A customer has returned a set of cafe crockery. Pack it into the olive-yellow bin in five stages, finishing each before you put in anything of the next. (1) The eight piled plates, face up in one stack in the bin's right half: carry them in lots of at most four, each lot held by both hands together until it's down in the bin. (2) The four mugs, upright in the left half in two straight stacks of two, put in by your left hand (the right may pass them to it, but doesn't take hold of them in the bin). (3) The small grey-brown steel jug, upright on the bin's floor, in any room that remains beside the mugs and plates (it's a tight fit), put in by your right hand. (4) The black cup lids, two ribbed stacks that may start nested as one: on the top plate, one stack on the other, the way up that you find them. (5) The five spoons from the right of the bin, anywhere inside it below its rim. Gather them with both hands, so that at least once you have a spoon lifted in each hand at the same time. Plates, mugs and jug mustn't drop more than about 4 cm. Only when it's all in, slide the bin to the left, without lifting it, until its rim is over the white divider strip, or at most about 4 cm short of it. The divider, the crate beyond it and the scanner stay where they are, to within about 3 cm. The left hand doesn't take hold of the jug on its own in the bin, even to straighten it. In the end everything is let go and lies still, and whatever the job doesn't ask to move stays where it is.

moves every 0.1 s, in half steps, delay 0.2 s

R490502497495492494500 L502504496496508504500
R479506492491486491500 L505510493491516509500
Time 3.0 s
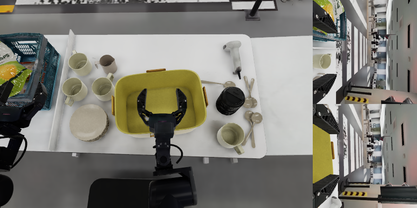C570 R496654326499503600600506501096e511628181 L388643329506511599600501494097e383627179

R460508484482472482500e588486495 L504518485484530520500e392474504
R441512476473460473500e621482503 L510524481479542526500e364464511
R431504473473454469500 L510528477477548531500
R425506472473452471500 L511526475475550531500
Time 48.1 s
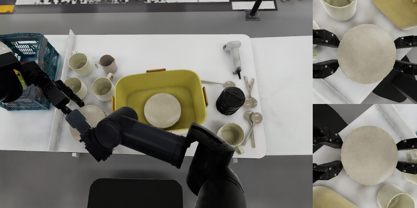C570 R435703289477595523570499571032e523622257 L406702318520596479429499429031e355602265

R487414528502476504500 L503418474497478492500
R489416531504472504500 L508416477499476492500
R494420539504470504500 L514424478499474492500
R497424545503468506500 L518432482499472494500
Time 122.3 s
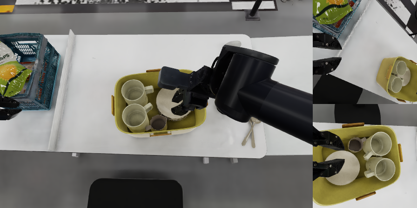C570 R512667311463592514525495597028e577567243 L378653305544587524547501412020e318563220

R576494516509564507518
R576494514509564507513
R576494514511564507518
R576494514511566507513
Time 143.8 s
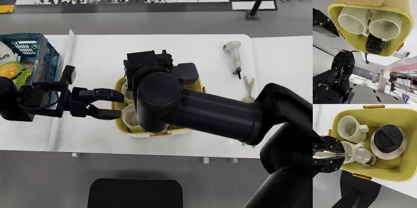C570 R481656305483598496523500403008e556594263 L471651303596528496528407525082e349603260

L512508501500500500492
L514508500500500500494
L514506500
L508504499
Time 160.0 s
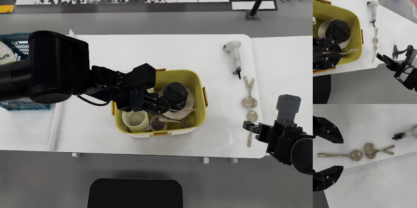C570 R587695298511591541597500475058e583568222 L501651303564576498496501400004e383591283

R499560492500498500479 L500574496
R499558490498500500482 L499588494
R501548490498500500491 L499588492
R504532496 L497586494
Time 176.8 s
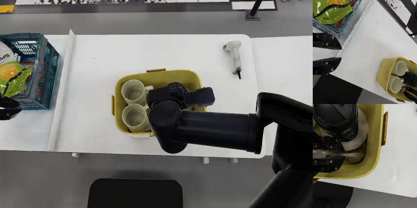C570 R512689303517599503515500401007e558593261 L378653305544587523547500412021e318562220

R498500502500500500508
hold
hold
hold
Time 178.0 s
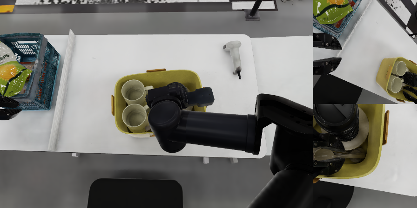C570 R511685303517599501514499401016e559592261 L378653305544587523547500412021e318562220

R509404509503500506500
R533426527502502518517
R555452540499504530517
R586480555498508540532
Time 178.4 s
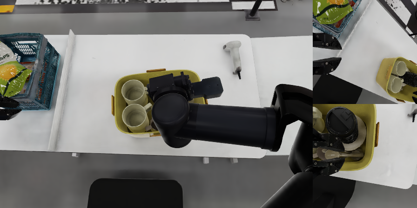C570 R513669304510599501516499401020e566584257 L378653305544587523547500412021e318562220

R600500566497508549524
R612512566497512547534e516556420
R609524559493512551524e480606446
R597554546495512545524e461608476
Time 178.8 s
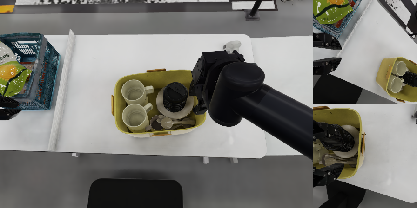C570 R528667315480598498514501401056e574584243 L378653305544587523547500412021e318562220

R582582533494512537514e450598503
R539610508494512517508
R492610505498506504500
R475602495
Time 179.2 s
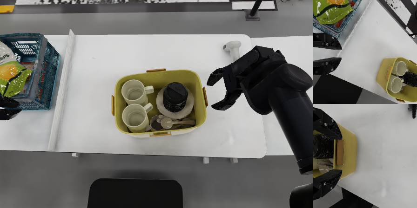C570 R541681323458591497508501400079e567600241 L378653305544587523547500412021e318562220

R471592495e447552514
R477562496e457542509
R480540498
R498516502
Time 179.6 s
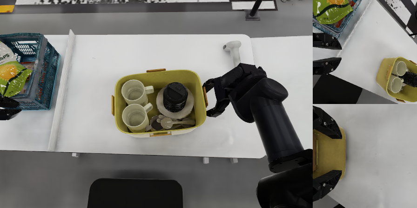C570 R535700322458591496508499400079e558609244 L378653305544587523547500412021e318562220

R498504502
hold
hold
hold
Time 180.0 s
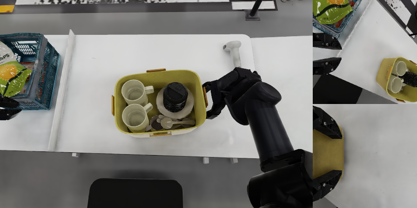C570 R535702322458591496508499400079e556611245 L378653305544587523547500412021e318562220

hold
R496500498
R490500499
R478500498
R470502497
R451502495
R429498496
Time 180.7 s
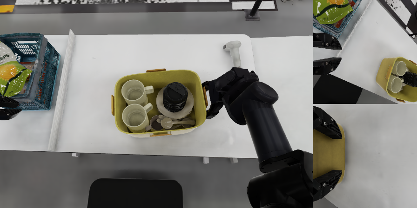C570 R533702322459591497507499400080e555612244 L378653305544587523547500412021e318562220

R413496497503498506500e478528482
R409496496e474530483
R435496497
R438496499
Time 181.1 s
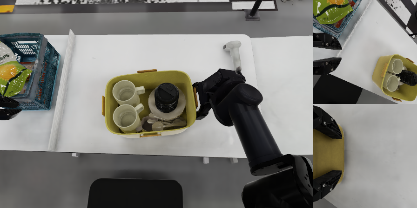C570 R519702321459591497506500400080e553616241 L378653305544587523547500412021e318562220

R431498497500502500500
R433496495
R427494496501498506500
R429496496
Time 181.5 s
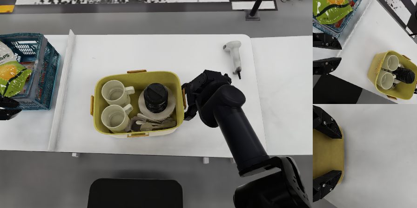C570 R509702321459591498505500400081e549619240 L378653305544587523547500412021e318562220

R437498495
R429496496500498504500
R427496496
R435494495e489504507
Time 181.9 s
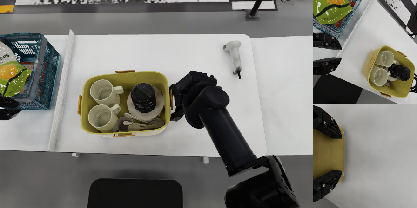C570 R500703321459591498503499400081e546621241 L378653305544587523547500412021e318562220

R429492496503498506500e489504507
R431496497502502502500
R439496496
R429492496
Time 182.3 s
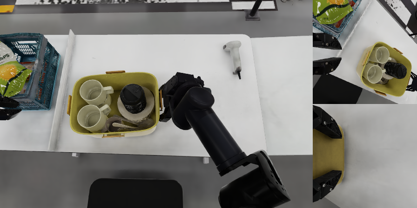C570 R489703320460591499501500400081e542623242 L378653305544587523547500412021e318562220

R427494498
R437494495
R437492495500498504500
R441496496
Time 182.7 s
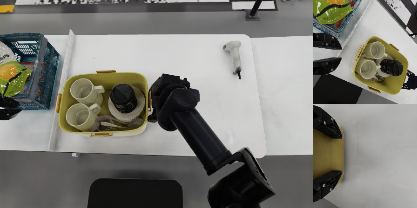C570 R477703320458591500502500400081e536625243 L378653305544587523547500412021e318562220

R439494496
R447492498
R468496497
R477498496e499496510
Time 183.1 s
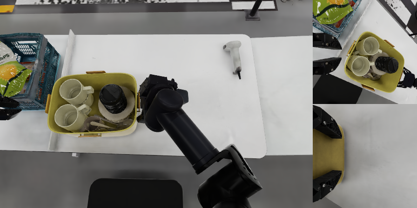C570 R469702319459591500501500400081e532626245 L378653305544587523547500412021e318562220

R490494497e509492509
R504490498
R522482500
R538476500
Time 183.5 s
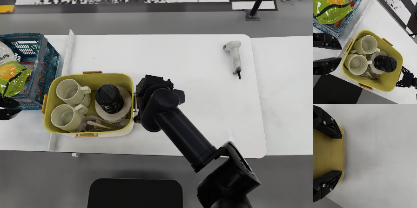C570 R467702319458591500502500400081e533625245 L378653305544587523547500412021e318562220

R551456503
R551438503
R549422505
R545416503
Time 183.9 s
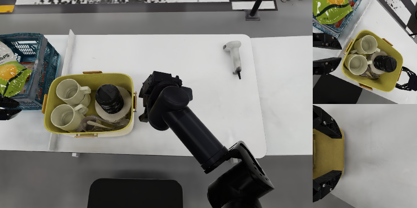C570 R476693319458591499502500400081e540623244 L378653305544587523547500412021e318562220

R533434505e545468507
R523454506e537470510
R512478503
R502494500
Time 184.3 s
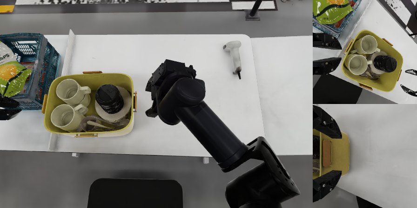C570 R483680320458591500501500400081e547619244 L378653305544587523547500412021e318562220

hold
hold
hold
hold
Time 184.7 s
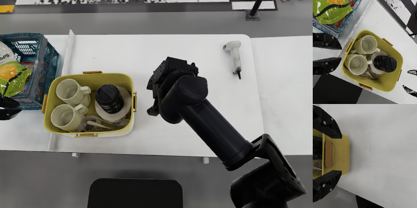C570 R483680320458591500502501400081e548617245 L378653305544587523547500412021e318562220

hold
hold
hold
hold
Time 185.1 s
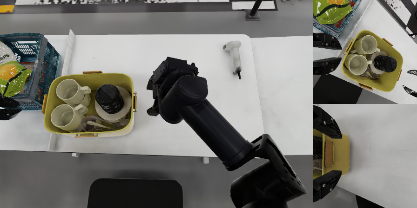C570 R483680320458591500502500400081e549617245 L378653305544587523547500412021e318562220

hold
hold
hold
hold
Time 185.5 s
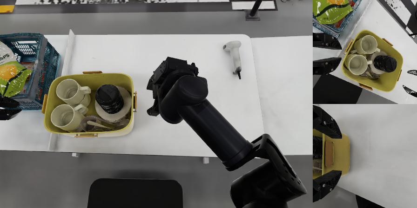C570 R483679320458591500502500400081e549617245 L378653305544587523547500412021e318562220

hold
hold
hold
hold
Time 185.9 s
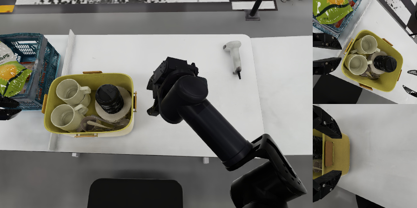C570 R483679320458591500502500400081e549617245 L378653305544587523547500412021e318562220

done
